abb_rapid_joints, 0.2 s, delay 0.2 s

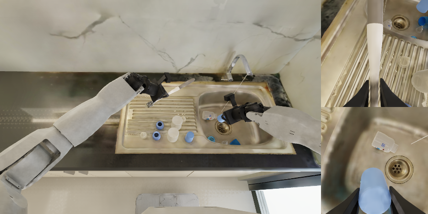R joints -40 -62 78 97 -80 -35 -18, 532 -290 62, 38 17 -91, 39 -92 0, 38. L joints 37 36 -57 -84 25 32 38, 614 28 139, 20 -66 -72, -94 -35 5, 14. Torso joints -67. Base. Head 0 60. Camera 159 59 812, 49 0 -87, 0 -100 0
T_ROB_R: MoveAbsJ [-40.4,-61.8,77.6,97.0,-80.1,-35.4,-17.9], vmax, fine, tool0;
T_ROB_R: g_MoveTo 37.7;
T_ROB_L: MoveAbsJ [36.7,35.7,-57.3,-83.6,25.2,32.2,38.0], vmax, fine, tool0;
T_ROB_L: g_MoveTo 14.3;
Set_torso [-66.8];
Set_base [0.0,0.0,0.0];
Set_head [0.0,60.4];

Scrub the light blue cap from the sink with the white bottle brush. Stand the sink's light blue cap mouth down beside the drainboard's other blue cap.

T_ROB_R: MoveAbsJ [-42.0,-67.7,78.9,103.4,-69.8,-30.0,-5.8], vmax, fine, tool0;
T_ROB_R: g_MoveTo 0.0;
T_ROB_L: MoveAbsJ [33.6,33.5,-51.2,-85.2,33.5,37.1,35.2], vmax, fine, tool0;
T_ROB_L: g_MoveTo 0.0;
Set_base [-0.1,-0.1,0.0];
